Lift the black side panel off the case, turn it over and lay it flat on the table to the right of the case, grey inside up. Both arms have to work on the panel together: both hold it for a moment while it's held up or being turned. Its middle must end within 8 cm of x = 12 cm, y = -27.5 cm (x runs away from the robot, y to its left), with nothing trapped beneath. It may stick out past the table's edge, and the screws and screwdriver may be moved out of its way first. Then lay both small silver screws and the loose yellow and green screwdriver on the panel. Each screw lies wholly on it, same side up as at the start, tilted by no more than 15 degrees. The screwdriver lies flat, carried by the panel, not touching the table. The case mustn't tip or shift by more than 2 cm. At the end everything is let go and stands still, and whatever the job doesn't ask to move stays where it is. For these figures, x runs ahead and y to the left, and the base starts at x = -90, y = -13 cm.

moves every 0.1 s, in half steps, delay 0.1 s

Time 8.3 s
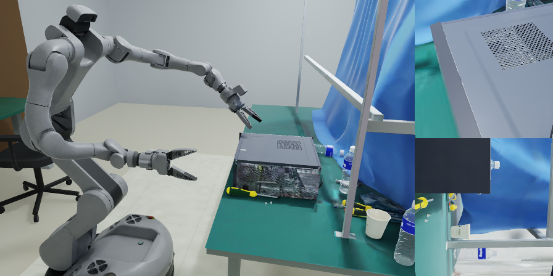C520 R493639550597500477500400500119e346604532 L567624642566565461449500414119e437537704 E500536

B522501505
B522501505
B522501505
B522501505
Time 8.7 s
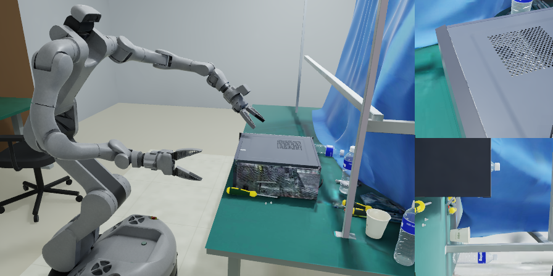C520 R498639550598500478500400500119e351604530 L571624642566565462450500414119e441537704 E500536

B522501506
B522502506
B522502506
B522502505
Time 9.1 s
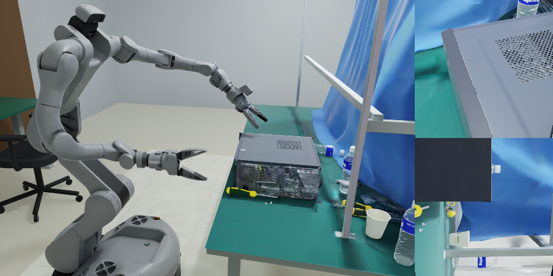C520 R504639550598500480500400500119e357604529 L575624643566565463451500413119e444537703 E500536

B522502505
B522501505
B522501505
B522501505
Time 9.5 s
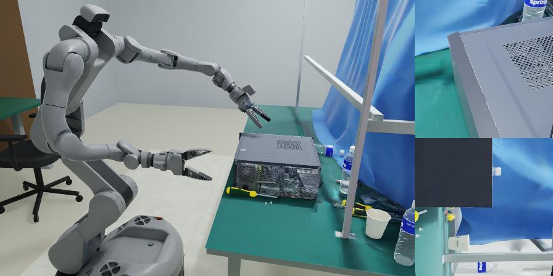C520 R509639550598500481500400500119e362604527 L580624644567565463451500413119e448537703 E500536

B522501505
B522502505
B522502505
B517502504
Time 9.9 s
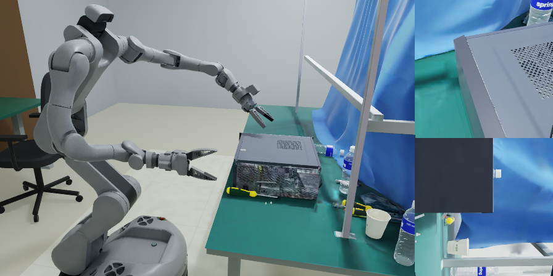C520 R514639550598500482500400500119e367604526 L584624645567565464452500412119e452537702 E500536

B512502503
B507502501
hold
hold
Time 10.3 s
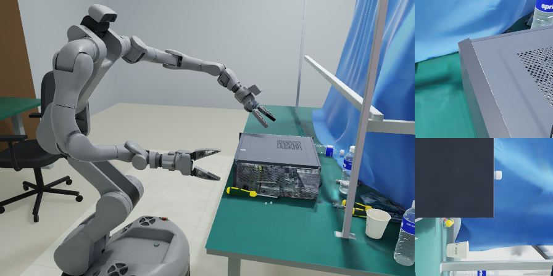C520 R517639550598500482500400500119e370604526 L586624646567565464453500412119e454537702 E500536

hold
hold
L504504489494498503460
L506508479489494506460
L509510472487494506460
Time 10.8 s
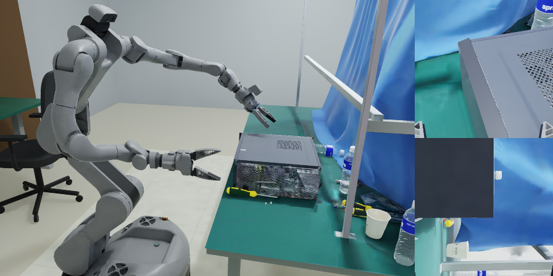C520 R517639550598500482500400500119e370604526 L587625644567565463454496411075e455538701 E500536

L509512472489494506475
L509510472489494506483
L509510472489494506500
L510512474487494506500
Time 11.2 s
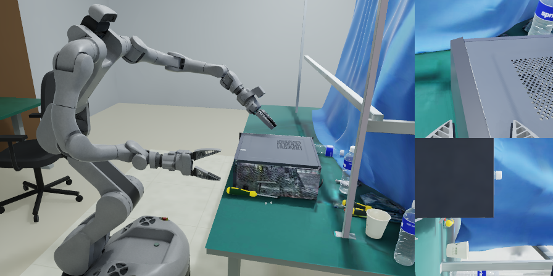C520 R517639550598500482500400500119e370604526 L588627639566564461458488410049e458540699 E500536

L507514472487494508500
L507514472489494508500
L508516474492496503500
L506520477494498501500
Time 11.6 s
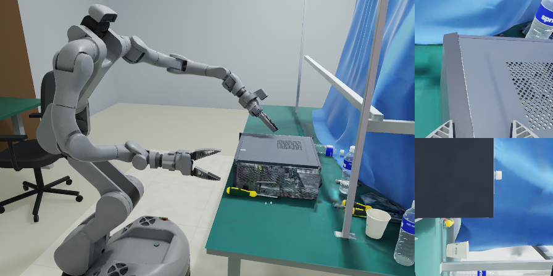C520 R517639550598500482500400500119e370604526 L590630634564564459463479410049e461543696 E500536

L504522479494498503500
L502522486
L500520488
L498512488
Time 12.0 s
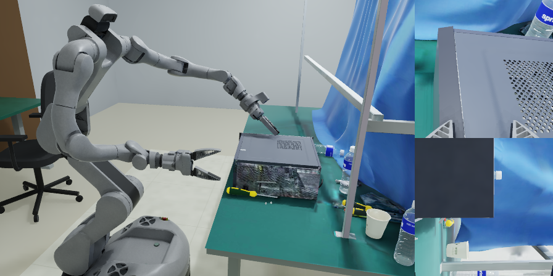C520 R517639550598500482500400500119e371604526 L591633631564564458465476410049e462546693 E500536

L497506484
L495506483
L494504477
L493502471
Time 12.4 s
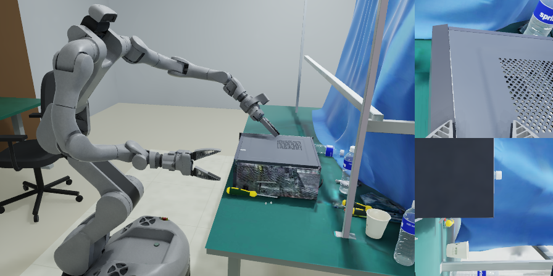C520 R517639550598500482500400500119e371604526 L591634629564564459465477409049e462546693 E500536

L490504463
L489504459
L489502461
L487502460
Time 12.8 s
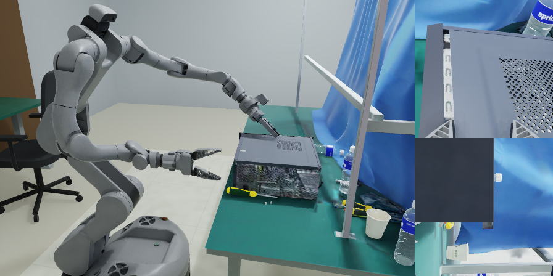C520 R517639551599500483500400500119e371604525 L590634626565564459466477409049e462548693 E500536

L487504458
L490504461
L489502459
L487502460
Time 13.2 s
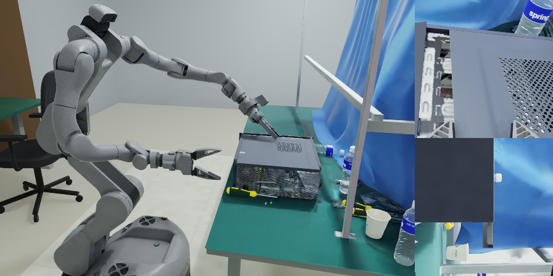C520 R517639551599500483500400500119e371604525 L589634619565564459466477409050e463549691 E500536

L487504460
L490504461
L489502459
L487502460
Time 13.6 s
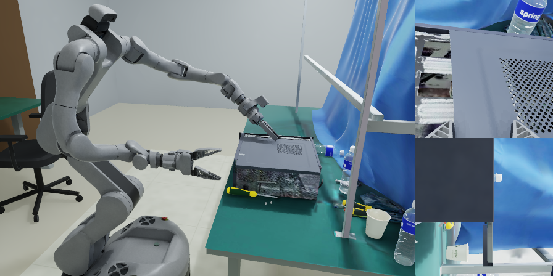C520 R517639551599500483500400500119e371604525 L588634613565564459466477409050e463550690 E500536

L488502462
L490504461
L490502461
L489502459
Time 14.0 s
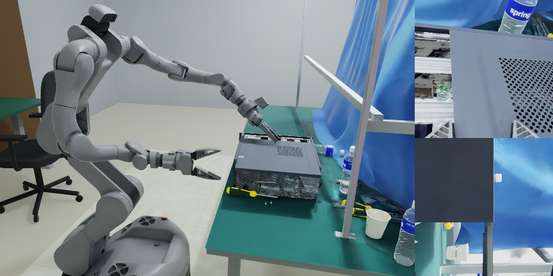C520 R517639551599500483500400500119e371604525 L587634608565564459466477409050e464552688 E500536

L487504460
L488504462
L490504463
L491502473
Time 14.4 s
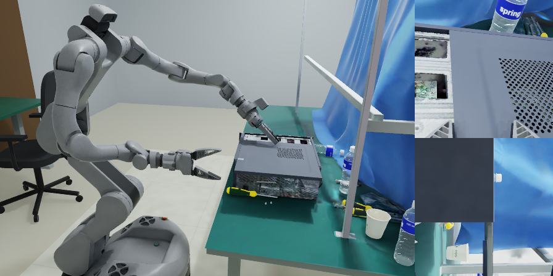C520 R517639551599500483500400500119e371604525 L585634602565564459466477409050e465553687 E500536

L493502481
L493502485
L493494497
L493488507
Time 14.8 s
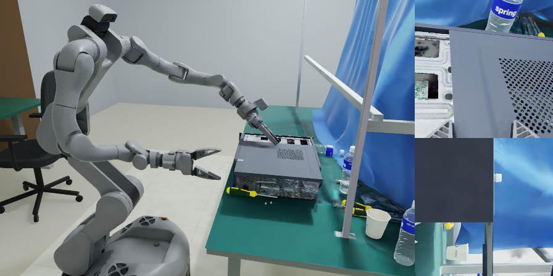C520 R517639551599500483500400500119e371604525 L585634600565564459465476409050e465553686 E500536

L492480513509504494500
L492476513516508489500
L492474513520510489500
L490476514522510488500
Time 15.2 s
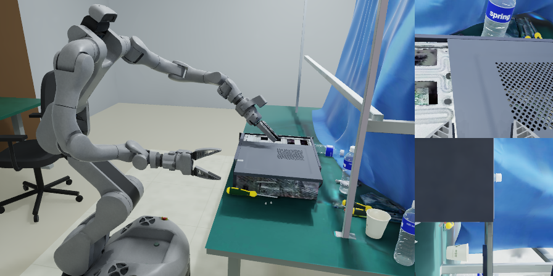C520 R517639551598500483500400500119e371604525 L583630601566564460461484409050e465551688 E500536

L491472510522510488500
L491476508518508489500
L497486505511504494500
L499498504
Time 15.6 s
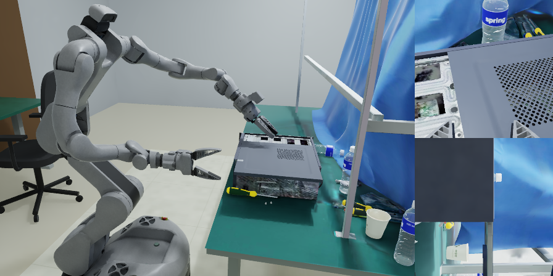C520 R517639551598500483500400500119e371604525 L582625603568564465455498410050e464548690 E500536

hold
hold
hold
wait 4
R512500502498500500460 L488498500496498501490
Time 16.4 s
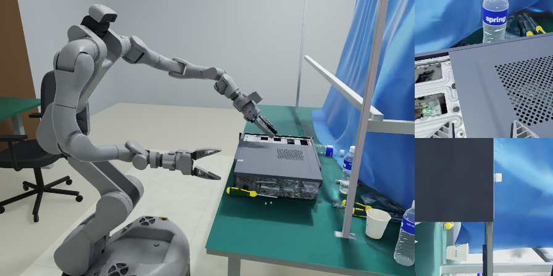C520 R517639551598500483500400500119e372604526 L582625603568564466455500411050e464548691 E500536

R525498502498500500460 L478494500490496502490
R531496503500502500460 L471492499486496502495
R531494505500502500465 L470494501488494502500
R531496505500502502473 L470494501488494502500
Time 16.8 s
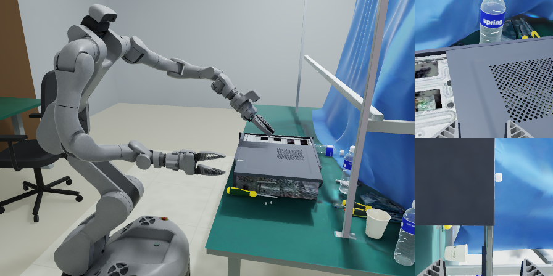C520 R522639551598500482500400501046e375605527 L577623603569562463458494410039e460548694 E500536

R531496503500500502494 L469494499488494502500
R531494503 L470496503479490506500
R531496503e519502519 L470498501471488507500
R531498505502500500500e518502523 L470502503467486508500
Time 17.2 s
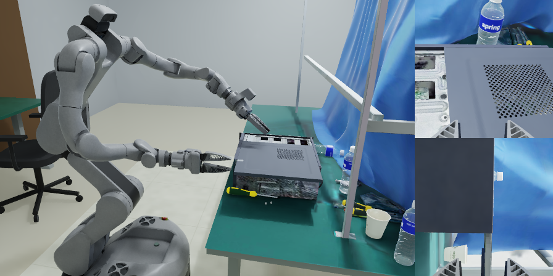C520 R528638551598500482501400501038e379605528 L572620603570558459464480409039e455549698 E500536

R531500503 L465504500467486508500
R531502503 L466504502467486508500
R534498498 L466504502467486508500
R534500498 L466504504467484508500
